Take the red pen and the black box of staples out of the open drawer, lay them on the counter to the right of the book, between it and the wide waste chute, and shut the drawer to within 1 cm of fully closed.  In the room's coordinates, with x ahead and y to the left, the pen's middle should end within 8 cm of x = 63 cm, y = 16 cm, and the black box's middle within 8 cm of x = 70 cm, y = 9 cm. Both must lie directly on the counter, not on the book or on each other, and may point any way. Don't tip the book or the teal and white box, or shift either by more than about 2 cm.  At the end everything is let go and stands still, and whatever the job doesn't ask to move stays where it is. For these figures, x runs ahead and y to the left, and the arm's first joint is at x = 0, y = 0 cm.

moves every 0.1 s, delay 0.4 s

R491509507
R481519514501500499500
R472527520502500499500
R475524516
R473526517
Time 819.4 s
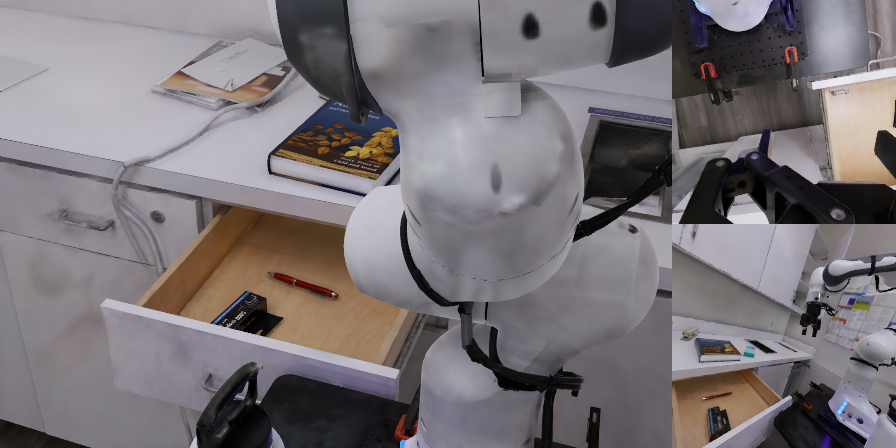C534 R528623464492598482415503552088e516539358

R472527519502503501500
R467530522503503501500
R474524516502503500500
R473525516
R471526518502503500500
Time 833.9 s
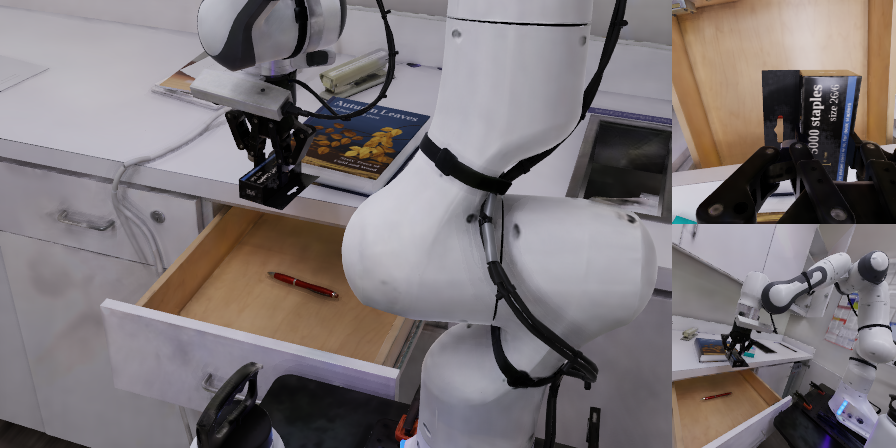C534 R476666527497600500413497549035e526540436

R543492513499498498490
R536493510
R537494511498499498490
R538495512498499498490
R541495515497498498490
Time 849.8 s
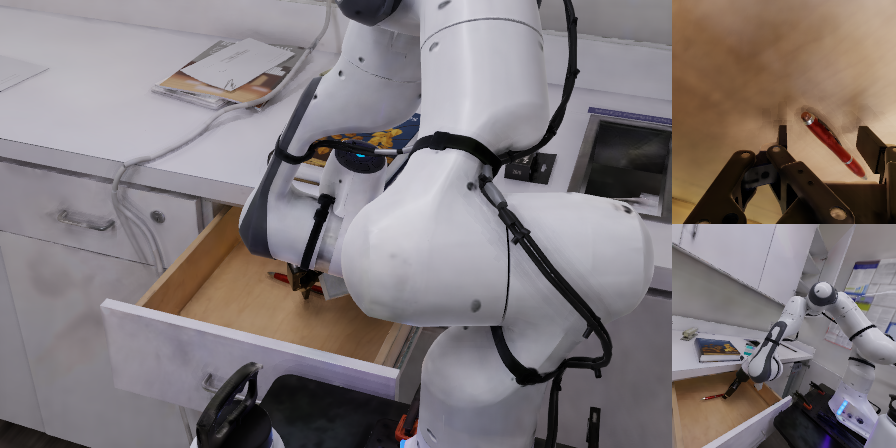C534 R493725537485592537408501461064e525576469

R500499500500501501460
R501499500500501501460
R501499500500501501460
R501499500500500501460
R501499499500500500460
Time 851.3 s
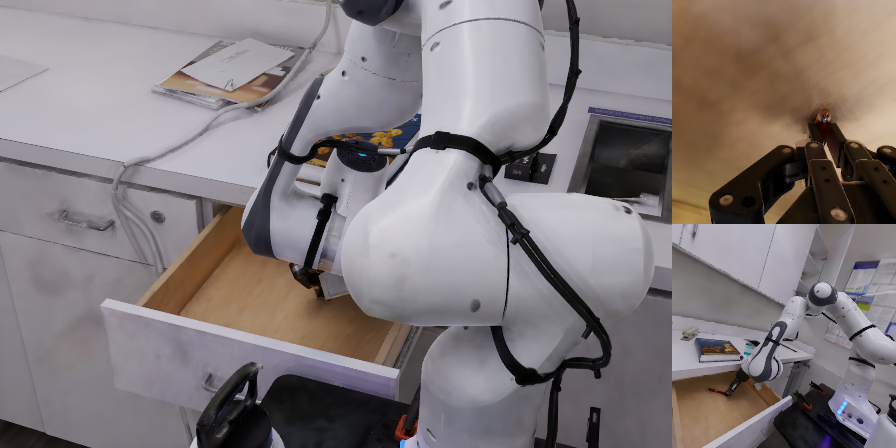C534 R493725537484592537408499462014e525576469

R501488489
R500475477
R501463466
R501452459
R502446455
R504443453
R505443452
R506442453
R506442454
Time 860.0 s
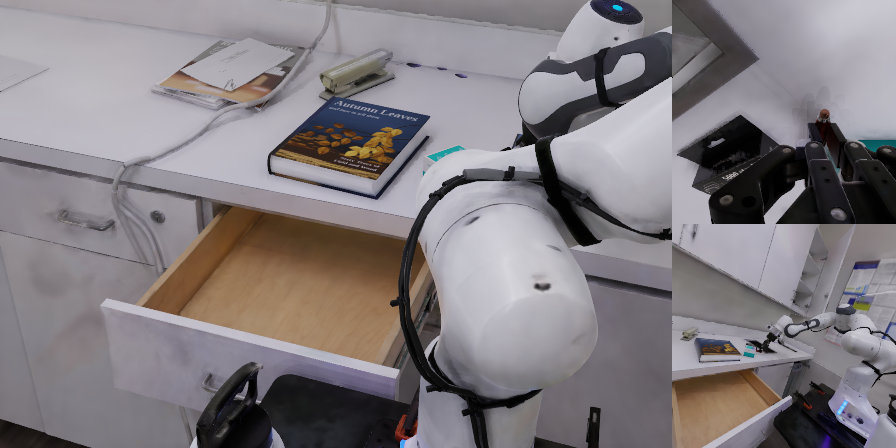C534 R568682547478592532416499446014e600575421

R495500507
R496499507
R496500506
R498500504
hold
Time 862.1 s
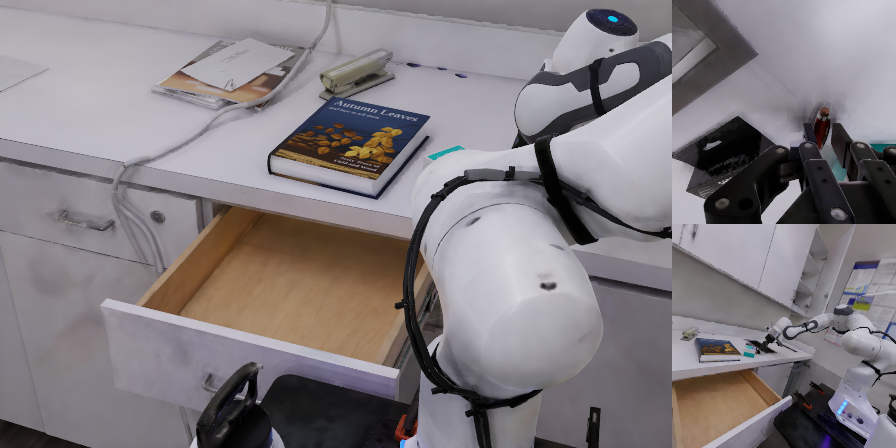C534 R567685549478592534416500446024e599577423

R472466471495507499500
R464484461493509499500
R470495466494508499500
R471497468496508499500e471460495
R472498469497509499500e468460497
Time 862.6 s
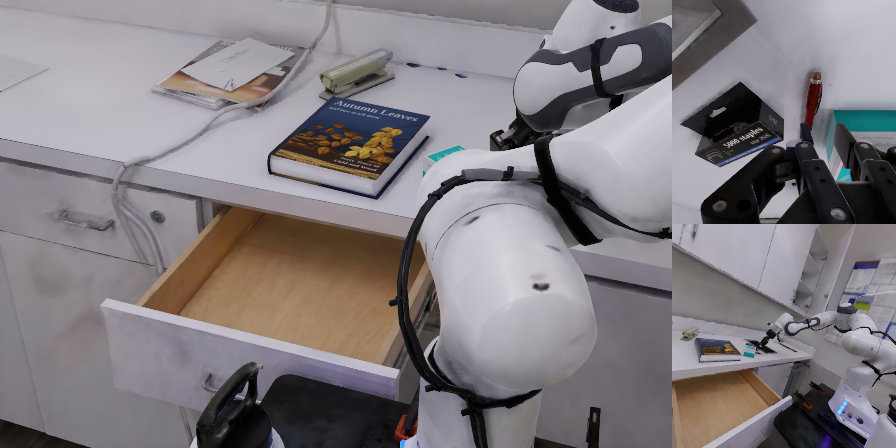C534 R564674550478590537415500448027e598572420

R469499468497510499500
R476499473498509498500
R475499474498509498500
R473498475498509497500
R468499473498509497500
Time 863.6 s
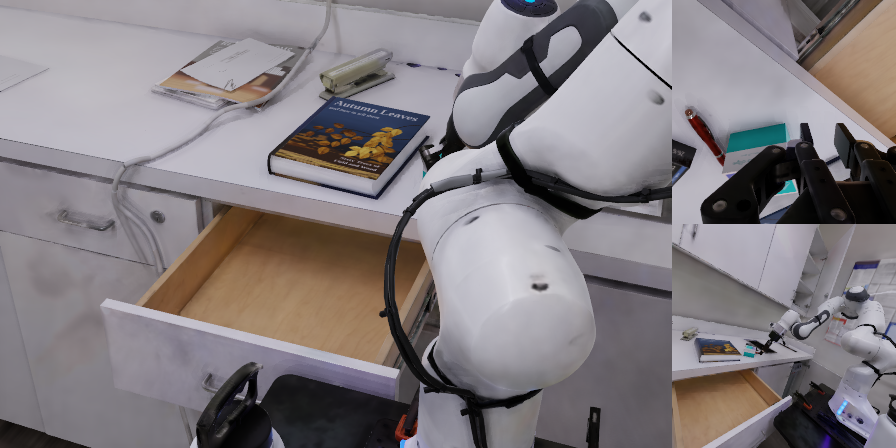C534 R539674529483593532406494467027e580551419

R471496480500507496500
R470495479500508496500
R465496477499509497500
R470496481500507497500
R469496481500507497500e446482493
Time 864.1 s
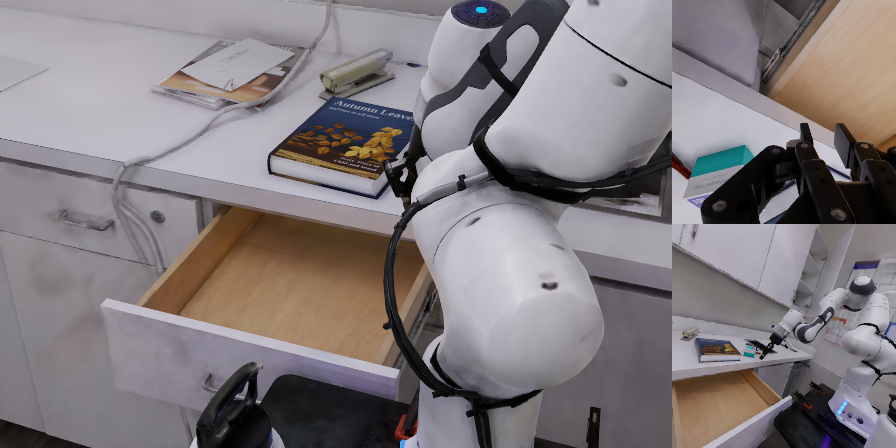C534 R527675520487594530403494477027e567542420

R467496480500508497500
R463497478499509497500
R469497483500507497500
R469497482500507497500
R469498482500508498500
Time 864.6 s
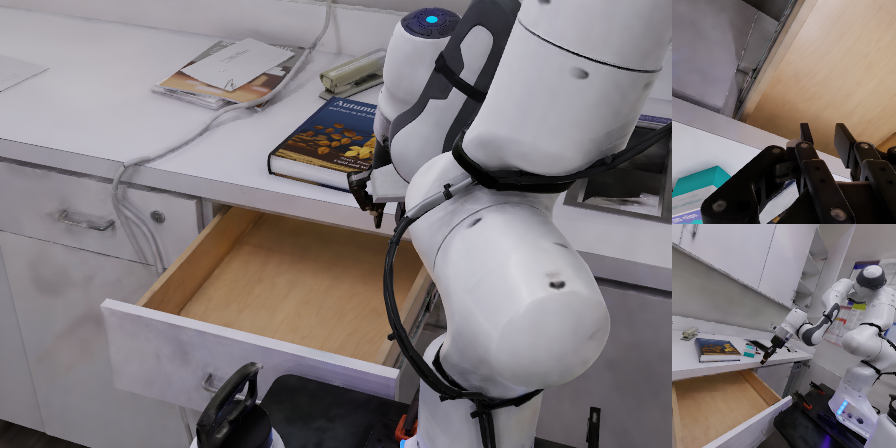C534 R516676511491595529401494487027e552536419

R465498479500509499500
R470498485500508499500
R468497485500507499500
R466495487500507499500
R460493485500508500500
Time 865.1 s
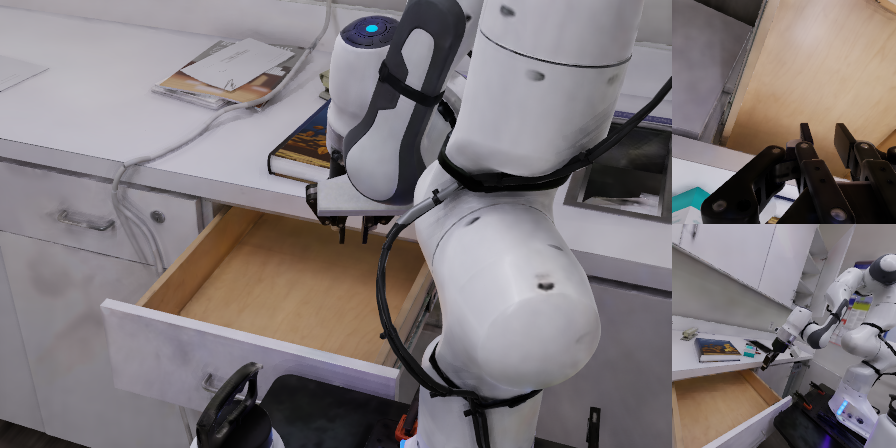C534 R503676501496596527400496497027e538532416

R465491491501506500500
R462490490501506500500
R459489489501506501500
R453489486501507501500
R457489489501505501500
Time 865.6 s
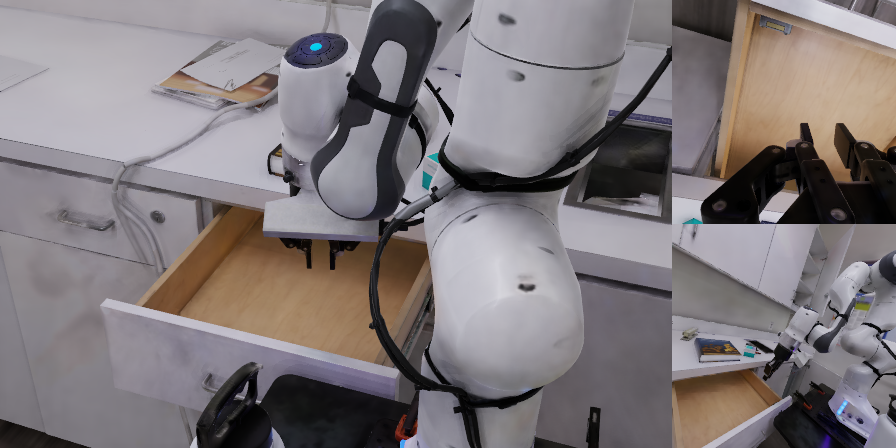C534 R492679490501597524400498509027e532531414

R455489488500506501500
R453490487500507501500
R448491485500508501500
R454490490501506501500
R454497493501507501500
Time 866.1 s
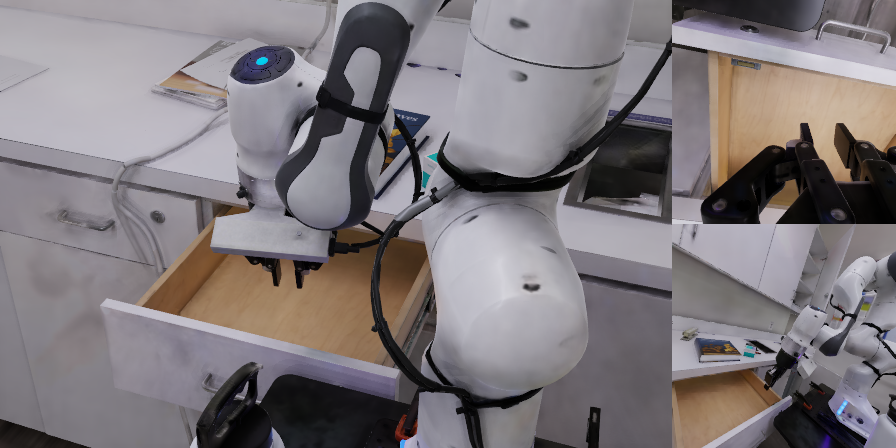C534 R482680482504597523402500518027e529531413

R453504495501508500500
R449510494501509500500
R453507500502504500500
R460517507503500500500
R466526512503497501500
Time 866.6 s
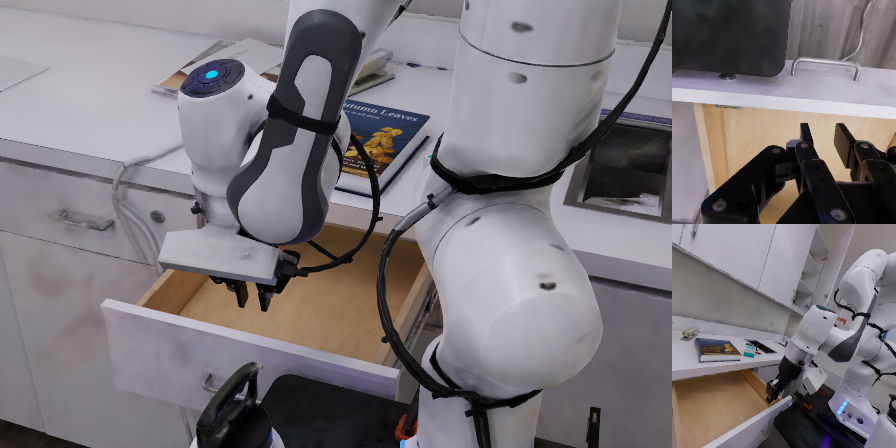C534 R471682473506598518405500530027e521531411

R469532515503495502500e435528497
R472528516503495502500
R473525517502494502500
R471520517502494503500
R470515517501494504500
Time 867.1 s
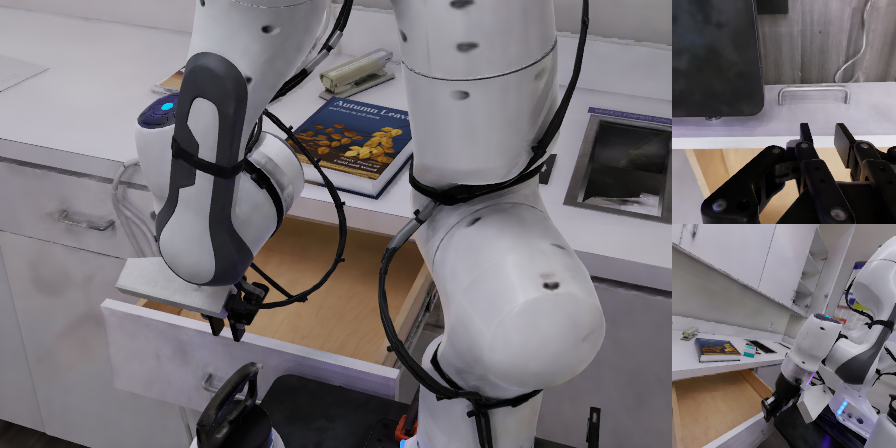C534 R463691468509598516409502541027e500536406

R469510516501495505500
R467506515500495505500
R466503514500495505500
R465500514501495506500
R465498514501495506500
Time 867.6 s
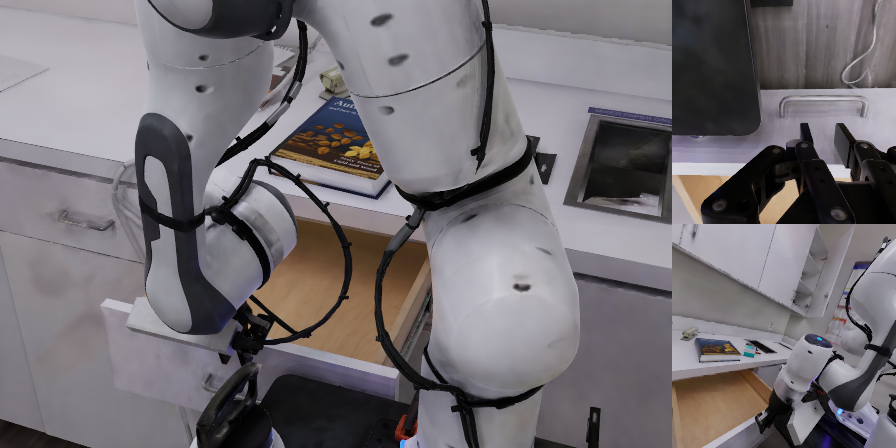C534 R465704470512598518409504540027e485545409

R465498513501494506500
R465498513501494506500
R464496513501495506500
R464493512501495506500
R463490512501495506500
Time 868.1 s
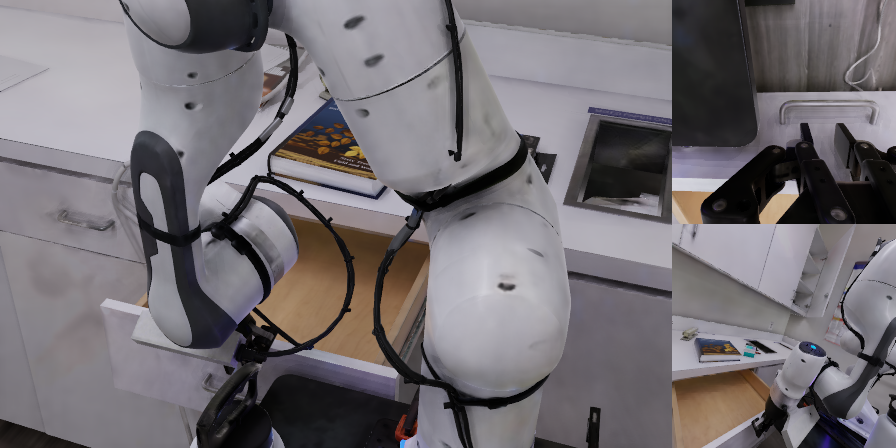C534 R466709471513598518409505540027e480549413

R463488511501495507500
R463487511501495507500
R463487511501495507500
R469487509500496505500
R479489506500497504500
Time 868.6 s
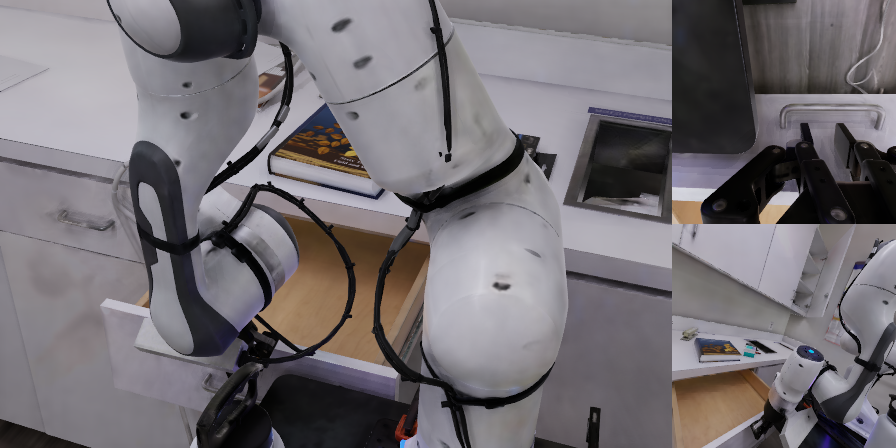C534 R467712472514597518408505540027e478551414

R490492501499498502500
R498495498
R502497496
R504499495
R504500495
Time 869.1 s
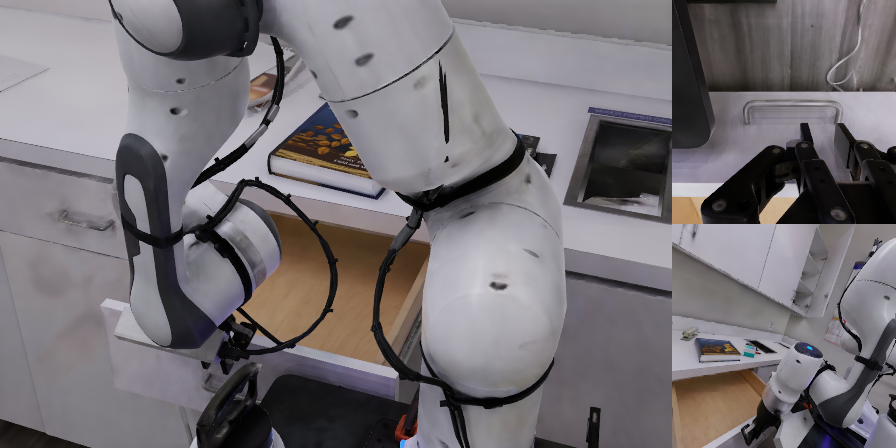C534 R457710475507598520407499537027e479551415

R504500496
R504500497
R503500498
R501500499
R500499500
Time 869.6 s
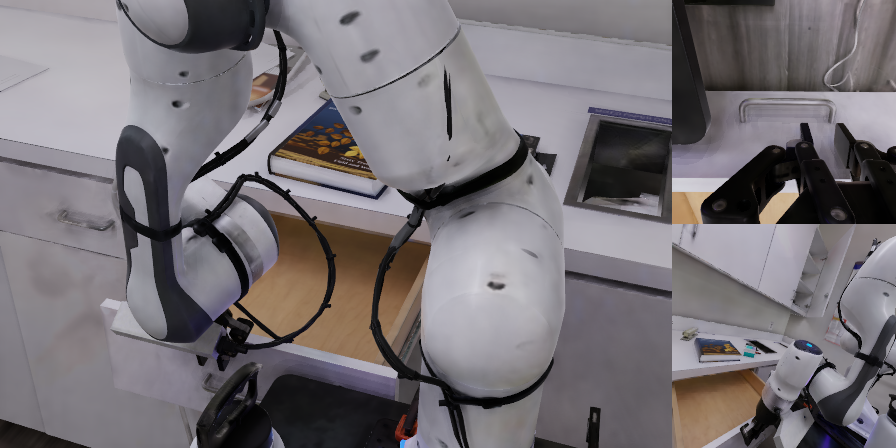C534 R457709475506598519407499536027e480550415

R500499500
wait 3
R501500504
R502500507
R503500510
R504500512
R504500514
R503500515
R503500519
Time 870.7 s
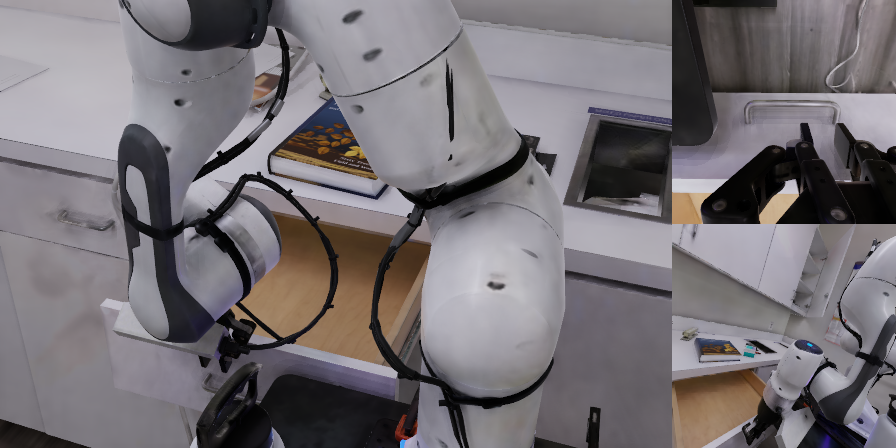C534 R458709475507598519407500536027e481549415

R502501522502499500500
R505501530503499499500
R507501538504499499500
R511502548505499498500
R515503557506499497500
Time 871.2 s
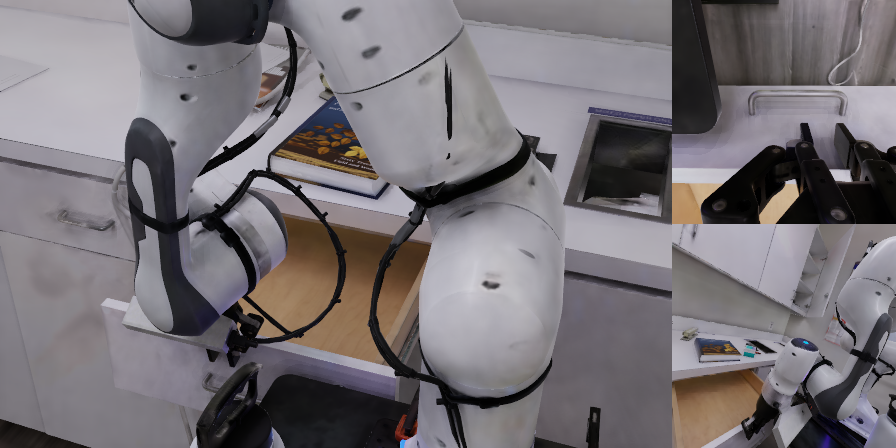C534 R460708477507598519407500537027e481549417

R515505556507499497500
R516506560507499497500
R516508561508498497500
R513508555507498497500
R513509556508498497500
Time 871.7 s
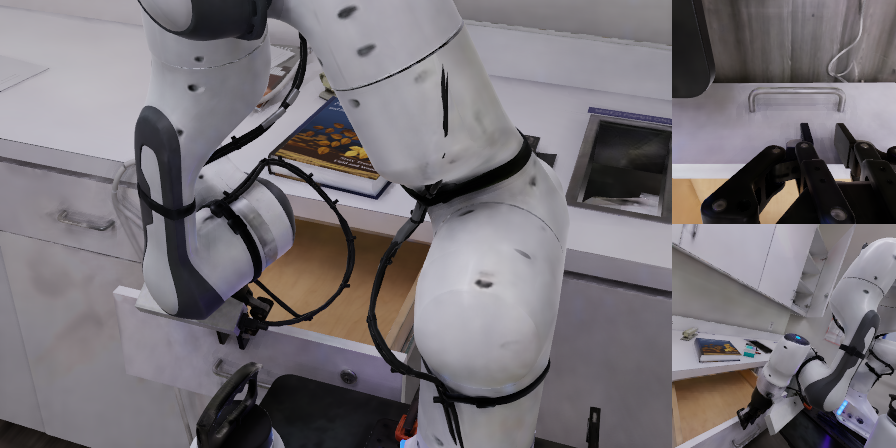C534 R463707486507598521407499537027e482550420

R514509558508497497500
R512509553508497497500
R513508556508497497500
R514508559508497497500
R512508554508497497500
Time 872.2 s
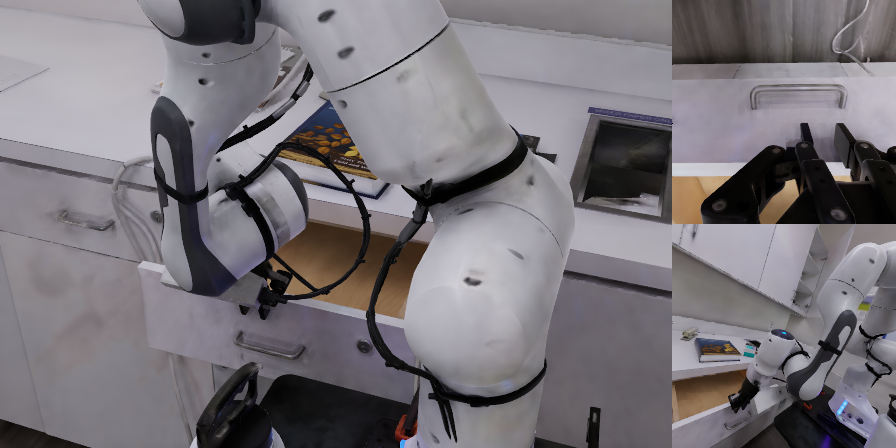C534 R470706501510596525408499538027e482553426

R513508557508497497500
R513508559508497497500
R511508554508497497500
R512508557508497497500
R512508556508497497500
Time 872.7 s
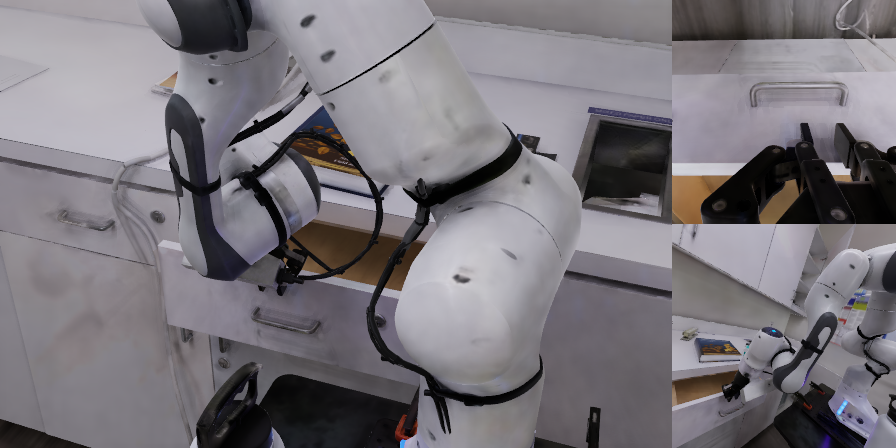C534 R475706516512594530408500538027e481557432

R511508553508496497500
R507508543507496497500
R505508538506496498500
R503509533505496498500
R502508531504497498500
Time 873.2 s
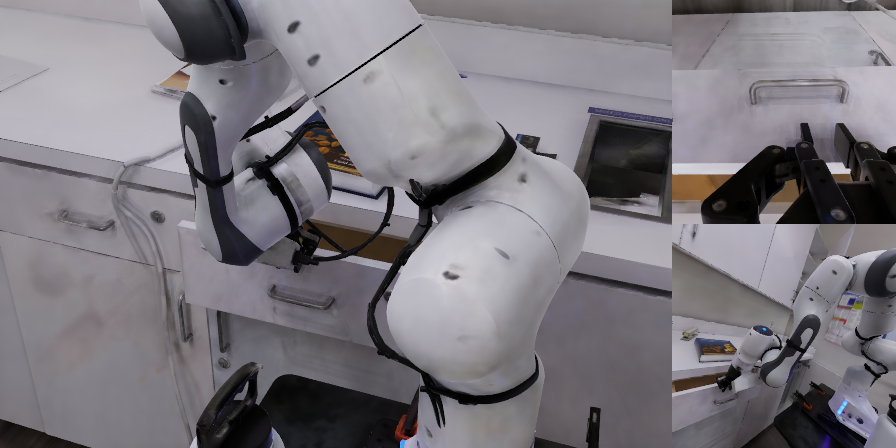C534 R481706530514592535408500539027e481562438

R502508529504497498500
R501508526503497499500
R501508524503497499500
R501508522503497499500
R500509521502496499500
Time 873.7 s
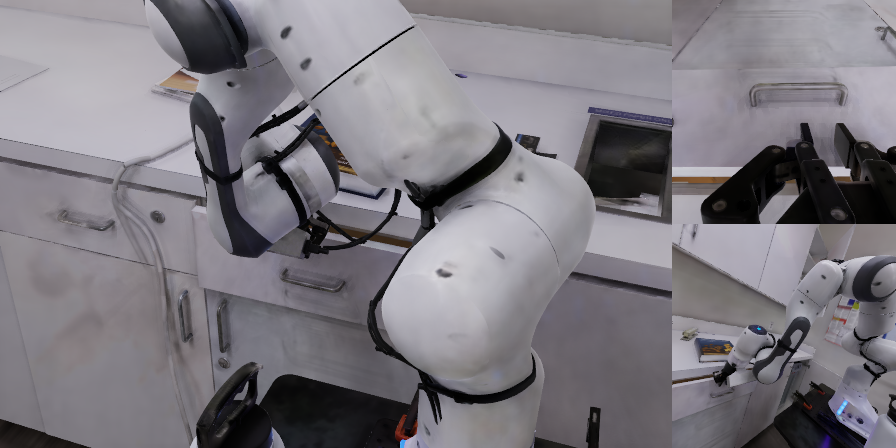C534 R484706540516591539408499539027e481565442

R499509520502496499500
R498509517502497499500
R497509515502497499500
R495509512502497499500
R495509511502497499500
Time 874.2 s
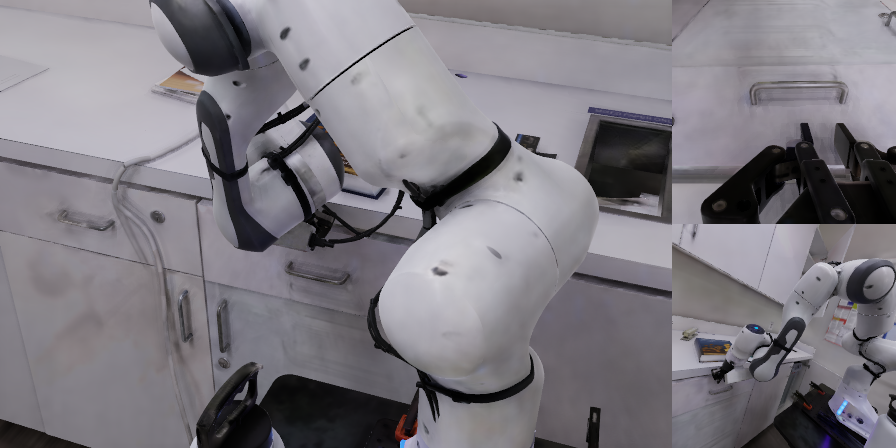C534 R486706544516590540408499538027e482567444

R495509510502497499500
R496509510501497499500
R496508509
R498506508
R499503506
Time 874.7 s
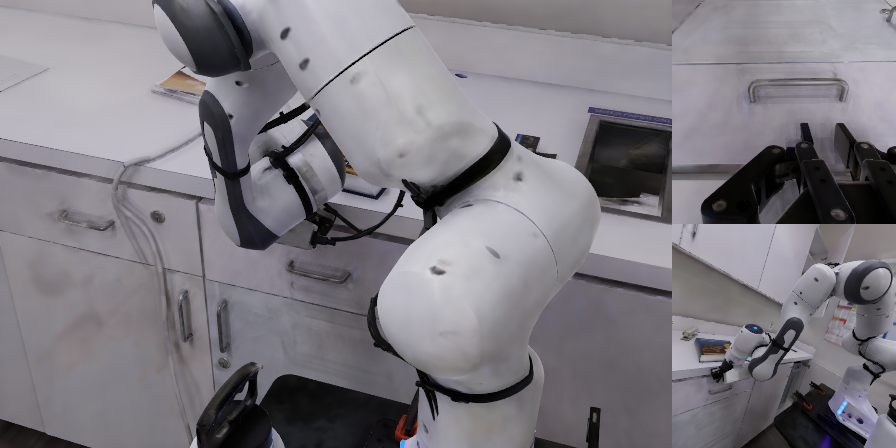C534 R487706546516590540408499538027e483568445

R500499505
R501497505
R501496505
R501496505
R501496505
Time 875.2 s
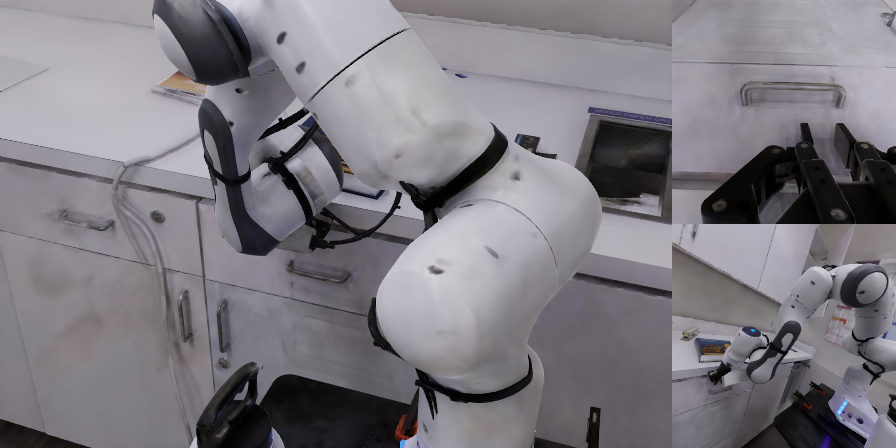C534 R485709547516590541406501535027e482570447

R501496505
R501496505
R501496505
R501496505
R496483489502500500528
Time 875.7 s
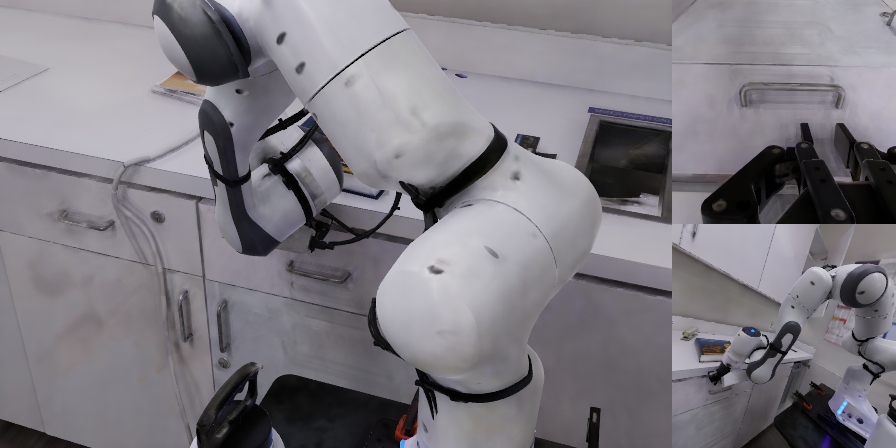C534 R485709547516590541407500536027e482570447

R490470473502500500528
R488452463501500500540
R488439452499501500534
R491430448497501501539
R497448451495502501529
R501449451494503501520
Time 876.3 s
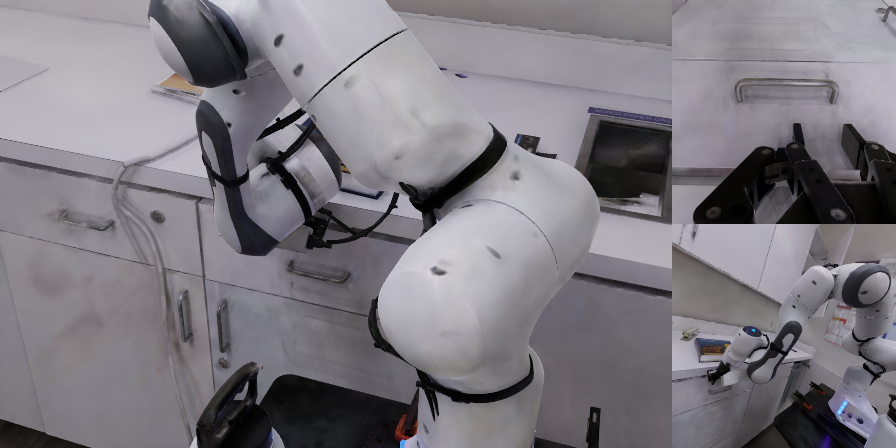C534 R484706547516589543406499535044e481569444

R505469457493503500510
R507484462494503500500
R506497465494502500500
R507505469494502500500
R507507471494502499500
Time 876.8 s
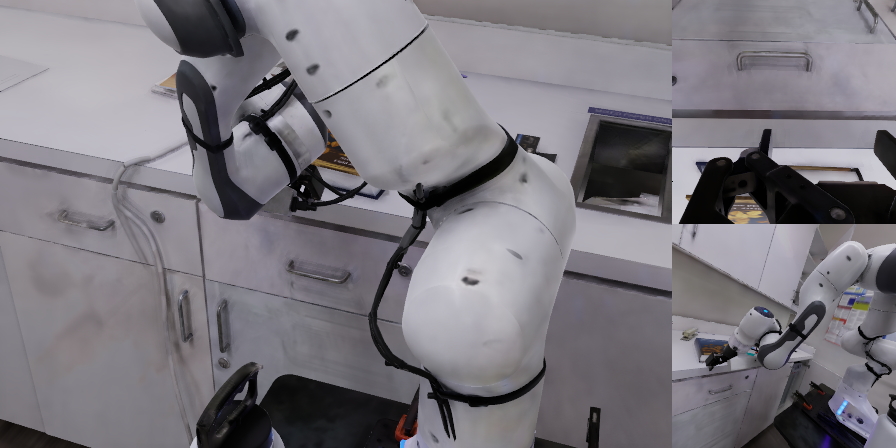C534 R479685542515587547406498534088e482556430

R505506473494502500500
R503503476495502500500
R502501483497501500500
R501499491
R501499497
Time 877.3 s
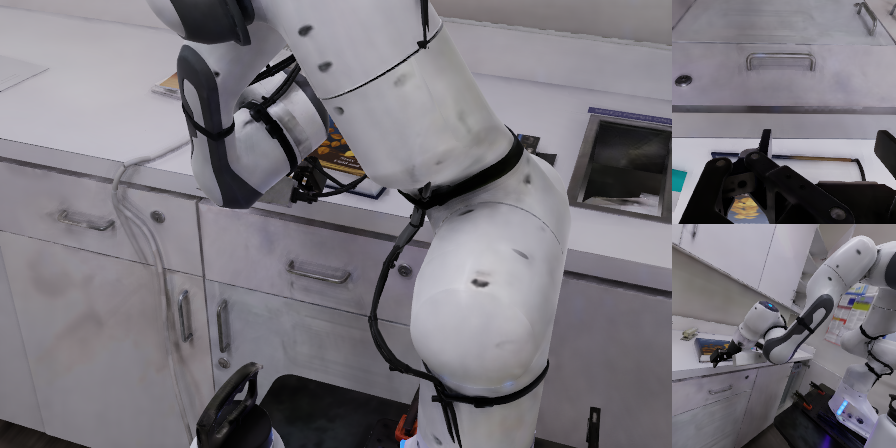C534 R479682538515588545406498535088e484551426

hold
R501500503
R500501503
R500501503
R499501503
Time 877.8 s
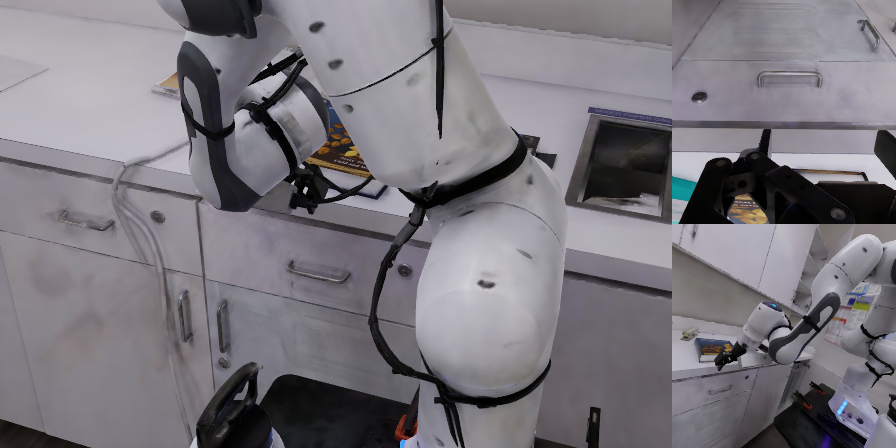C534 R480682532516589542407499536088e485549424

R499501503
R499501503
R499501503
R499501503
R499501503
R500501503
R500501503
R500501503
R500501502
R500501502
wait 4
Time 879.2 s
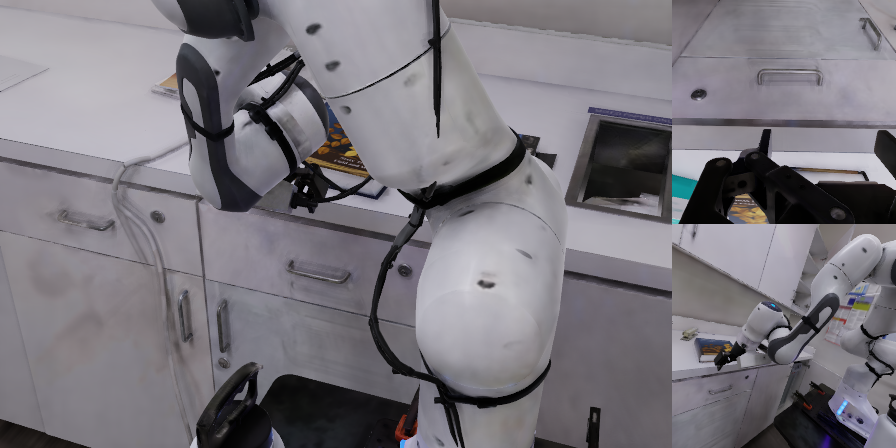C534 R480682533516589542407500536088e485550424

done
